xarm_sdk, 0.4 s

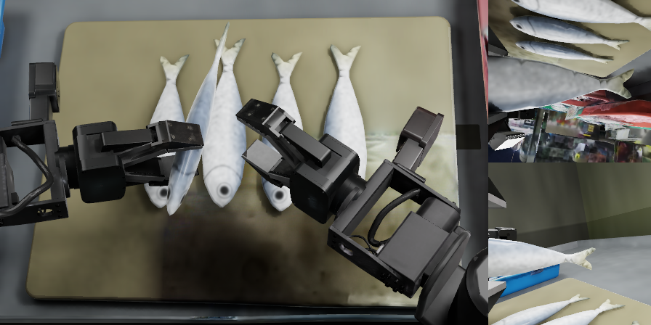R 392 65 977, 59 80 -10, -21 2 -98, 73. L 374 132 963, 22 -93 -28, 20 -24 95, 56. Camera 153 -2 1624, 30 11 -95, 3 -99 -10
right.set_servo_cartesian([391.6, 65.3, 976.8, -96.1, 10.4, -37.3])
right.set_gripper_position(583)
left.set_servo_cartesian([373.7, 132.4, 962.6, 106.5, 7.7, 15.8])
left.set_gripper_position(443)

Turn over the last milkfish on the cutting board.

right.set_servo_cartesian([393.8, 77.6, 973.7, -96.7, 11.2, -37.4])
right.set_gripper_position(580)
left.set_servo_cartesian([372.2, 118.4, 973.8, 99.8, 10.5, 14.9])
left.set_gripper_position(391)
